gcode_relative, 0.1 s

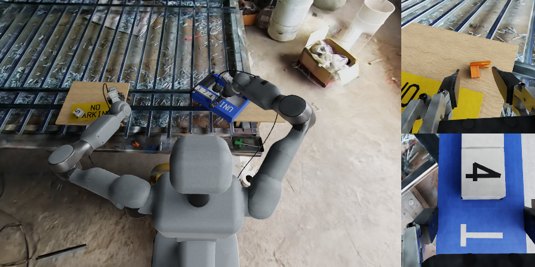R 649 -85 159, 26 36 -90, 79 -62 -2, 86. L 688 520 158, 74 41 -53, 49 -87 0, 43. Camera -197 8 1206, 51 -1 -86, 2 -100 3

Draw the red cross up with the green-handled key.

T1 G91 G1 X-2.3 Y7.9 Z-0.3 A-0.6 B0.0 C3.9 S45.0
T2 G91 G1 X0.0 Y0.0 Z0.0 A0.0 B0.0 C0.0 S44.0
